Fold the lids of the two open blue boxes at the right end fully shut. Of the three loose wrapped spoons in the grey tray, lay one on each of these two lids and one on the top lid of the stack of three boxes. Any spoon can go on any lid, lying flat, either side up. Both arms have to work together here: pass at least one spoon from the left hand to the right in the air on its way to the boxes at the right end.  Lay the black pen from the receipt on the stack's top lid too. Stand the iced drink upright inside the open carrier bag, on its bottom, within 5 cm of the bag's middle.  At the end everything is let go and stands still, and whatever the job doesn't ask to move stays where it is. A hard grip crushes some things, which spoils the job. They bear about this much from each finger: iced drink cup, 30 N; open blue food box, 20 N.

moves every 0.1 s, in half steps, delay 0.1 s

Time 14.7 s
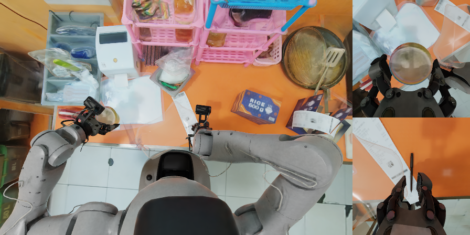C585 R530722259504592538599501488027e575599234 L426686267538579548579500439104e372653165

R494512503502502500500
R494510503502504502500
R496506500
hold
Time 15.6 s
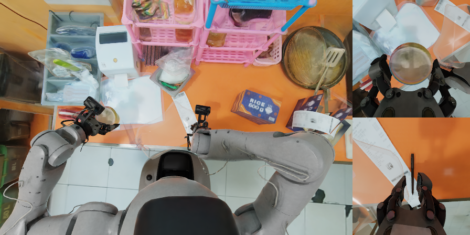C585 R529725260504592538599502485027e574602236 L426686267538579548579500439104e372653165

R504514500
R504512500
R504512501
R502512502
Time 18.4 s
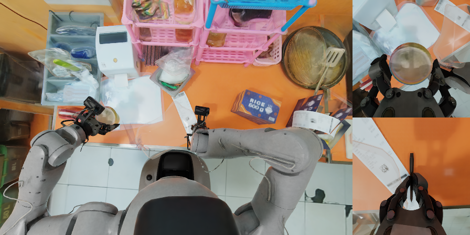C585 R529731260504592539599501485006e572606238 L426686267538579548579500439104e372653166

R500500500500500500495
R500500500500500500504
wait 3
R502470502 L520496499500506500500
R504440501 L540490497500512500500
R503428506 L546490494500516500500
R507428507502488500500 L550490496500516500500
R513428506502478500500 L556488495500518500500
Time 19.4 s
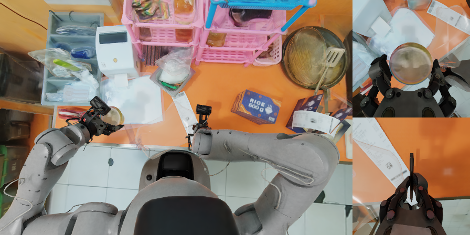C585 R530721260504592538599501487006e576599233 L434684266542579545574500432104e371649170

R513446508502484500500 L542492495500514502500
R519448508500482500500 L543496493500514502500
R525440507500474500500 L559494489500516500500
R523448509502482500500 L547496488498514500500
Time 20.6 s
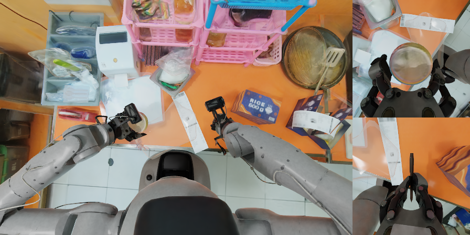C585 R543691263485592535592500538006e596580201 L462681259554578531549501413104e369624188

R555468517502474502500 L559512468498522502500
R557474519502476500500 L559514468500522502500
R559482519500476500500 L559514468500520502500
R561486519500474500500 L560514466498520502500e539442558
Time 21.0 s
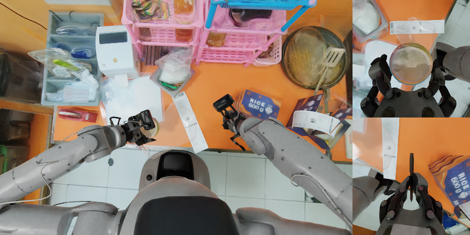C585 R553685265477592531582500558006e603582193 L474683254558578523535501406104e374612198

R567490520500476500500e544532480 L557516469498522500500e544450559
R569492520500476502500e544536484 L551518471500522502500
R565494520500476504500 L544524478500522502500
R567494520500476500500 L540526483500522500500
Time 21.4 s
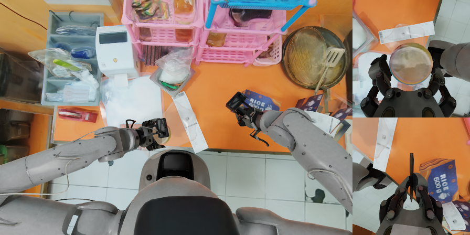C585 R566683269471592526568501574006e611587190 L486686247561578513520501402104e382603209

R565498518500474500500 L531538486498510500500
R563504516500474500500e533540506 L527548487
R559520517498488500500e533544508 L515562490
R555530517 L507564493
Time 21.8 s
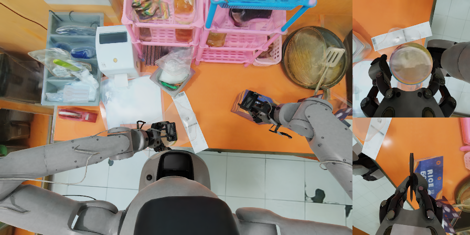C585 R579683272467592520553500585006e616593190 L493694245562578509513501401104e389602219

R533524508 L498544498
R519524504 L498538498
R516528502 L498540502
R514528500 L496538499
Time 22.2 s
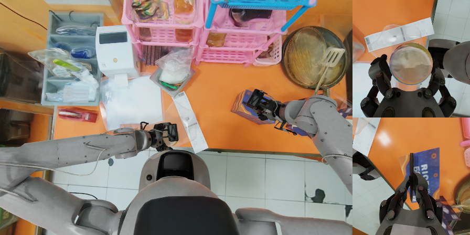C585 R585688274467592520553500585006e619598192 L494702245562578509513501401104e392606225

R508516499 L496532499
R504506500 L498528500
Re508510497 L498524500
Re507510495 L496520500
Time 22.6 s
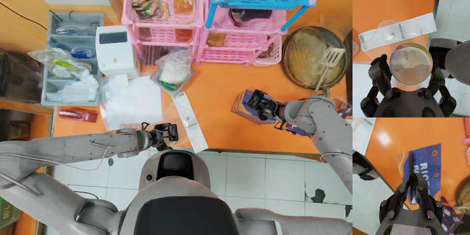C585 R587691275467592520553501585006e620600192 L493708244562578509513501401104e394608228

L496516500
L498516500
L498516500
L496516500
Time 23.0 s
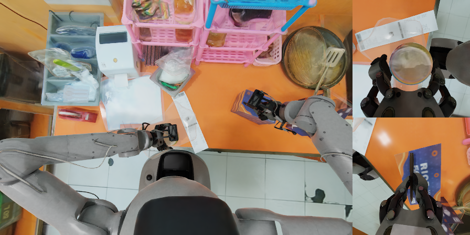C585 R587691275467592520553501585006e621601192 L493711244562578509513501401104e395610229

L496512502
L498508502
L498504500
hold
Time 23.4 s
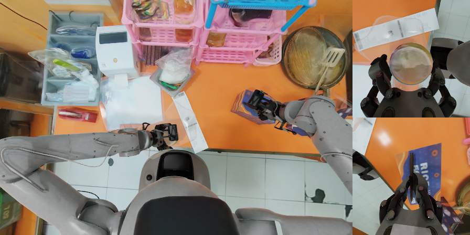C585 R587691275467592520553501585006e621601192 L493713244561578508513501401104e395611230

hold
hold
R498500500502500500518 L498502500500500500517
R498500500502500500518 L498502500500500500517
R498498500500500502513 L498502500500500502512
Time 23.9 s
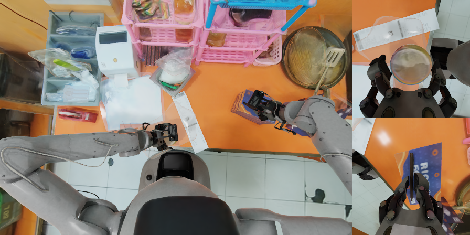C585 R587691274467592520553500585011e621601192 L493712244562578509513501401108e395611230

hold
hold
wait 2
R500488500 L496470499
R500474500 L492440499
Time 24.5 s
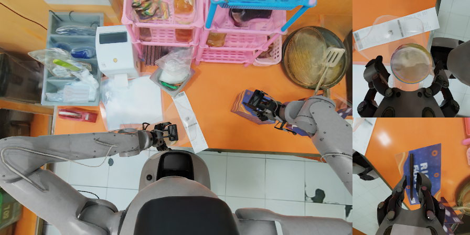C585 R587690275466592520553501585024e621601192 L493712244561579508513500401120e395610229

R504470501 L495436505
R529466508500508498494 L487432508
R552460516498516498494 L477422507
R563472520498526496488e503502492 L468430516502500504500
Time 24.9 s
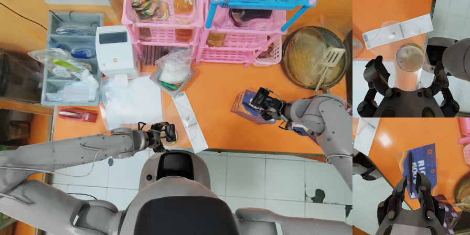C585 R588685275466592520554502584022e620599190 L491701244561579507512500401120e390605222

R563490520498532496490e507508495 L462448519501502510500
R559500519496536500491 L456458522501502512500
R565502518496536499494 L451460526501502510500
R567504518496536497495 L451460526501500510500
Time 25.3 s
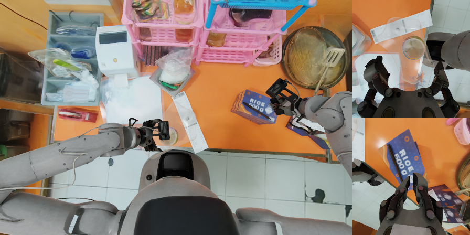C585 R602682280473593526574503567004e620599190 L482689246555583505510500400120e384601211

R567502518494536497500 L451460528501500512500
R567502518494536497500 L472476518501500506500
R567504518496536497500e504514514 L491492511
R565504516494536499500e506518513
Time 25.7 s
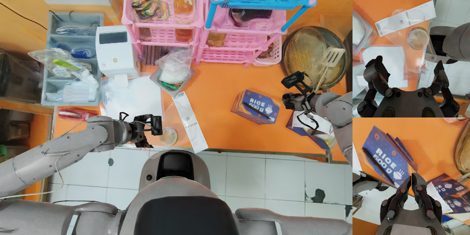C585 R615682284482594528589504545000e619599193 L474683250550587505509501400120e382600205

R561502519496536500500
R563502520496536499500
R563502518494534499500
R561504519496534499500
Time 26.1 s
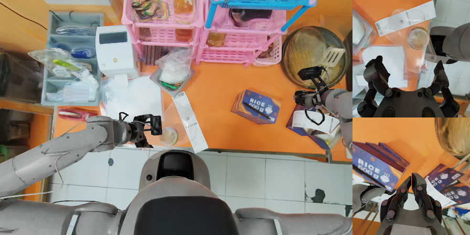C585 R627683288489595529598505520000e619601197 L474683250550586505509500400120e382600205

R559508519496536497500
R554516515494536497500
R550520516494534499500e498526532
R548532514494534499500e500532532
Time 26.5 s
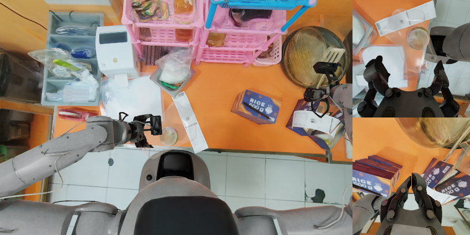C585 R639685292498596527600504493000e618604203 L474683250550586505509501400120e381600205

R544540513496536499500
R537544507496532499500
R528538511496526499500
R521534509496522499500
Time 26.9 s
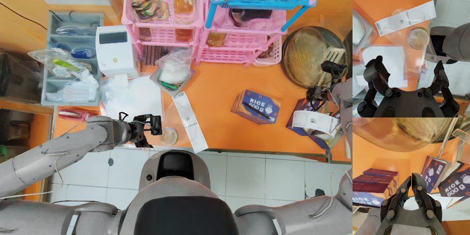C585 R648692294505597524595503468000e617609209 L474683250550586505509501400120e381600205

R511520505498510500500
R508514503500508500500
R509514505500512500500
R509516505498510500500
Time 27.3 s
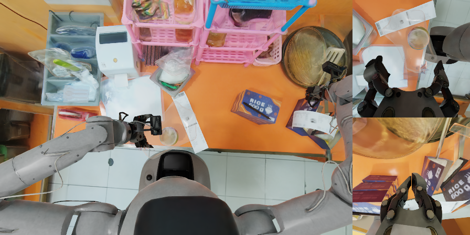C585 R651697295508597522591502459000e616613213 L474683250550586505509501400120e381600205

R507512505498508500500
R506510503498508498500
R506510503498506498500
R505510505500506500500
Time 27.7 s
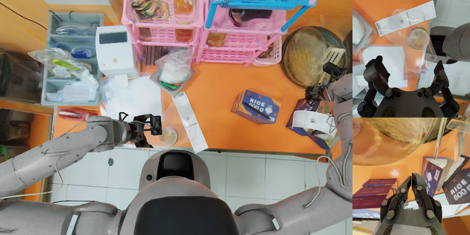C585 R652700296510597520588501453000e615615216 L474683250550586505509501400120e381600205

R504510503500508500500
R502506504
hold
hold
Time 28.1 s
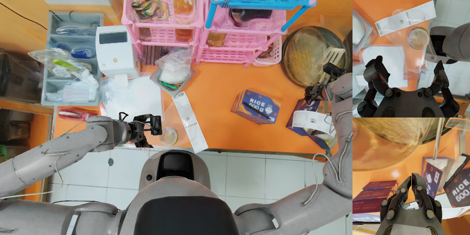C585 R653702296511598520586501450000e615617217 L474683250550586505509501400120e381600205

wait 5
R523500489 L471500510501504508494
R546498478 L444502517500506516494
R561502468 L433500527500502518488
R560506466 L433500527500504518488
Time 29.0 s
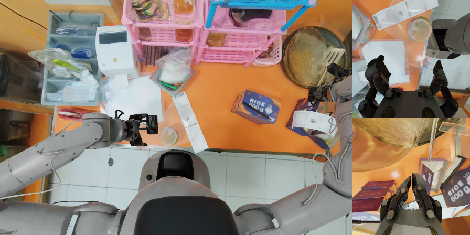C585 R658701294510597521587501450000e616618217 L466684251543590503506501400113e381600203

R558512465 L433498527502504518488
R558516463 L433500527502504518488
R554526463 L433500525500504518488
R550532467 L431500525500504518488
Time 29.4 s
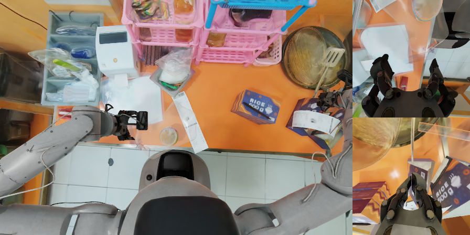C585 R670703288510597520587501450000e618623216 L452684256530595502501501400096e380600201

R543542470 L433500525500504518488
R539548473 L433500525500504518488
R531548476 L433502527501504520488
R524544479 L435502528501504520488
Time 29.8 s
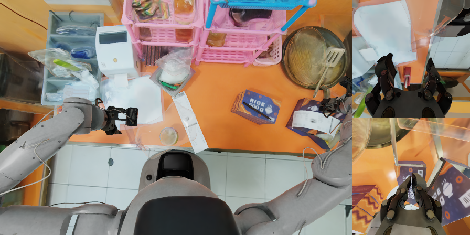C585 R678710284510597521587502450000e618632217 L438684260517599500497501400079e380599201

R515534488 L437502528501504520488
R507526493e489550511 L437504526498504518488
R508492497503510496500 L439504528498504512488
R502476498505512495500e531428458 L464502519499500506488
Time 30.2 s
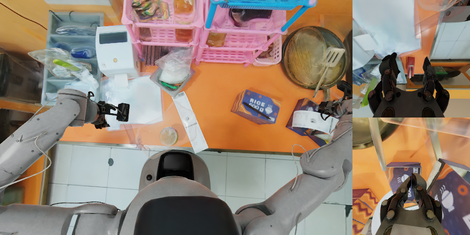C585 R680716282511597520586501450000e617640219 L426685265504600500493500400064e382597202

R496446500513516494500 L468502518499498504488
R494456503514514496500 L471502514499500504489
R506450503515516494500 L459504523498498502493
R526446499515524488500 L447504529496498500500
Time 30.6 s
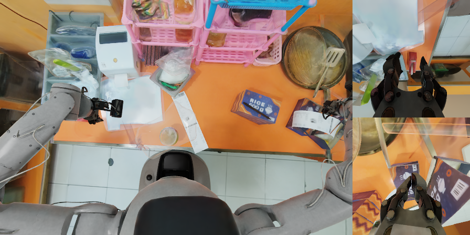C585 R681708282520595525579499439000e623626208 L419686269501600499492499400046e384596204

R540450495517522490500 L414498539495496505500e639386545
R551464490515520492500 L401494545495496507500e624426553
R556486467507512495500 L401494549495496507500e600464562
R555496455 L409500548495496507500e573496565
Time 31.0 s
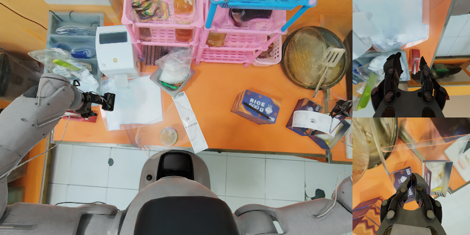C585 R690699281530590531570501428000e626622201 L408686276503600496492496400044e402582212

R556506447 L423506544495496507500
R556514447 L435508540494498503500
R552526447 L438508540496498502500e529536557
R550534449 L440508540496498502500e527542555
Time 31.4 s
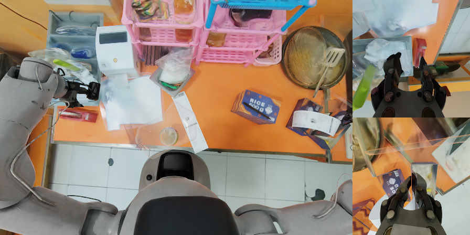C585 R701700272531590532569501428000e627625199 L394687285501600492494493400044e411585223

R543544454 L440510536494498503500
R537548459 L445514531
R525536471 L464514521
R516526480 L474514515e516532528
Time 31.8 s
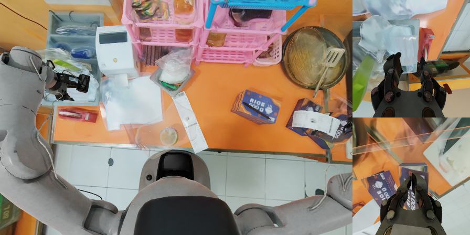C585 R708708264531590531569502427000e627632201 L382689291500599490495490401044e412593232

R509520491 L476516515e522532531
R509520493 L471516508
R509516493e495530511 L479514507
R505514491 L485512508
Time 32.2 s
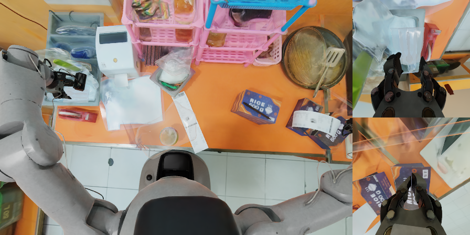C585 R710712262531590531569501427000e627637203 L378691293500599490496490401044e414599236

R503512494 L487510508e517524520
R503508494e495516507 L493506505e525520519
R503510496 L492502499
R501512496e493524511
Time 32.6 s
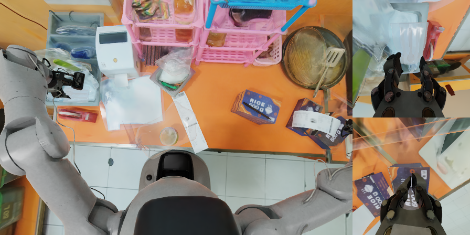C585 R711714262531590531569502427000e626640204 L375693294500599490496490401044e416603239

R503514494
R503512496e491530511 L502500504e520510512
R501508496 L502500502e520510512
R500504498 L496500499
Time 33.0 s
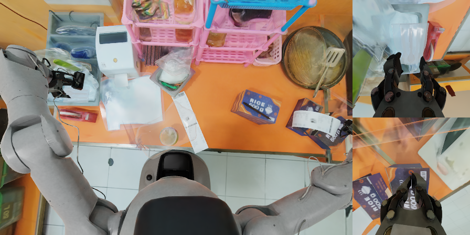C585 R712716261531590531569501427000e625643205 L376693295501600490496490401044e418603240

hold
L504500501
hold
hold
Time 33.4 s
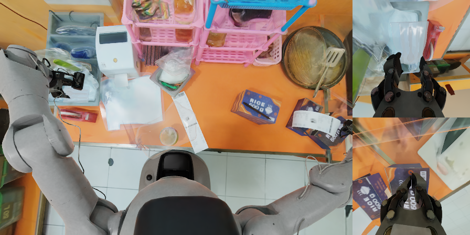C585 R712716261531590531569501427000e625645206 L375693294500599490496490401044e418603240

hold
hold
hold
L498506500498498500500
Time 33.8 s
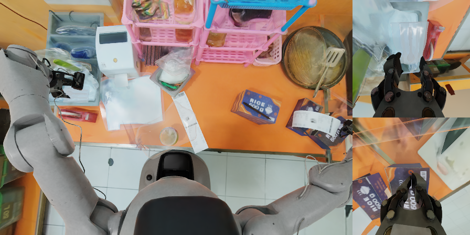C585 R712716261531590531569501427000e625645206 L375693295500599490495490401044e419604240

L498510498
L496512499500496502500
L496508499
L498510498e515514510
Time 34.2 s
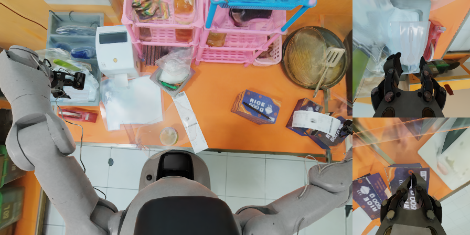C585 R712716261531590531569501427000e625645206 L375694294499599489497489401044e419605241

L500512500e518518514
L494512497
L498512498
L498510500
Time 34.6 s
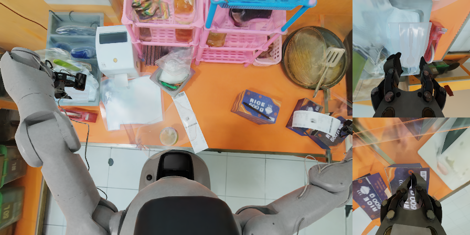C585 R712716261531590531569501427000e625645206 L375697294500599489498489401044e421607242

L500510500
L500512502e511516509
L500512502e511520511
L500500500500500500500
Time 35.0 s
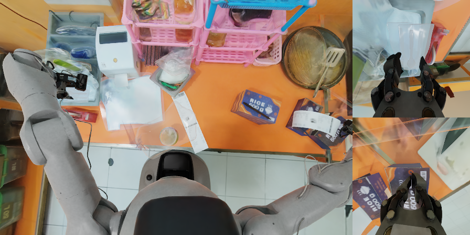C585 R712716261531590531569501427000e625645206 L375699295500599490498490401044e422609243

L500500500
hold
hold
R492470501500500500540 L499500508
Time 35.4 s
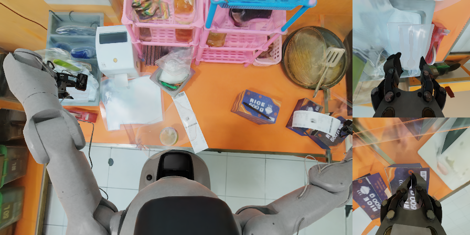C585 R712716261531590531569501427000e625643205 L375699295500599490498490401044e423610244

R484442500500500500540 L498500514
R487442508506500501540 L500500514
R483442510508500503530 L500500512500500502494
R484436500502502500517 L500498512500500502494
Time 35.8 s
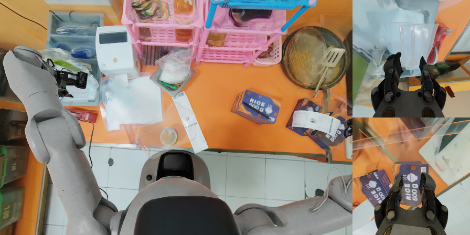C585 R709707261531590530569500428048e628632198 L375699297500599490498490401043e422612244

R485448506504500501506 L499500510500500500488
R485448508 L499500504500500500488
R488448498 L500500500500500500488
R488448503 L500500500500500500488
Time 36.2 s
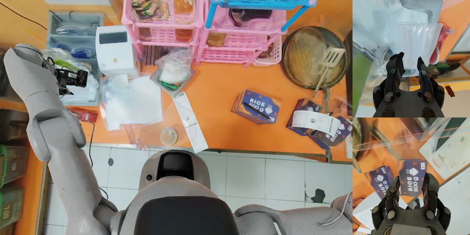C585 R707696261531590530569500428060e630626191 L375699298500599490498490401032e421613244

R492472503e504502481 L500500502500500500494e509508505
R494478501e504506483 L500498502500500500494e509508505
R490480501 L496500500500502502494
R493476505 L500500500500502500504
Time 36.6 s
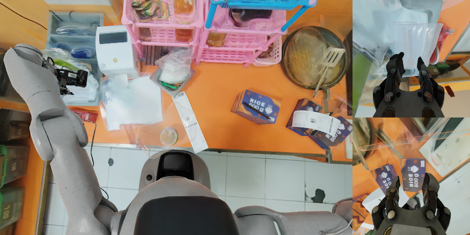C585 R705690261531590530569500428060e631625188 L375699298500599490498490401032e422614245

R494480503
R498486498
R498488498
R498488498
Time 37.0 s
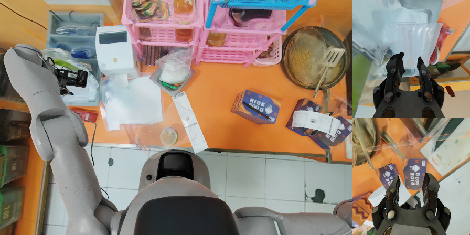C585 R704686262531590531569501428060e631624186 L375699298500599490498490401032e422614245

R498490498
R498490498
R498492498
hold
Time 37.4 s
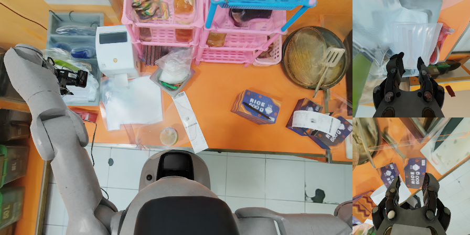C585 R703683262531590531569501428060e631624186 L375699298500599489498489401032e422614245

hold
R502502498
R502504498
hold
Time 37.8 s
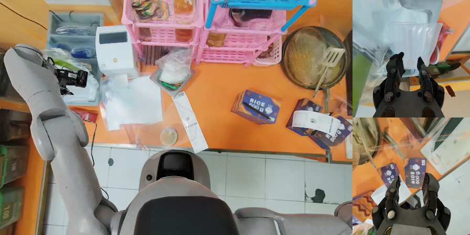C585 R703683262531590531569501428060e631624185 L375699298500599489498489401032e422614245

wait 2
R480496501503500506500 L502470500
R458492503503498510500 L506440499
R453490508505494511500 L504430501
R445486509506494515500 L522446497507504495500
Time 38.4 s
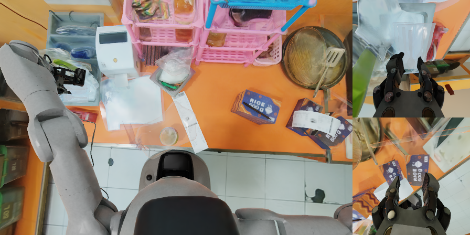C585 R698682261527591532570504428060e631625182 L376692298500599489497489401032e424610244

R435484508506494517500 L541458491515508488500
R433484510508494517500 L559462489516508486500
R433484512508494517500 L567466488514508486500
R453488510508494513500 L549478490509506489500e515450474
